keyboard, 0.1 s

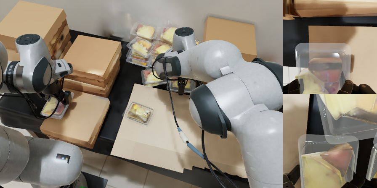R 194 941 663, 10 99 -2, 10 1 99, 89. L -346 840 505, -2 100 -4, 97 1 -25, 64. Camera 954, 0 83 55, 100 0 0

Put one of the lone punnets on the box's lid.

R> a1 x1 L> x40
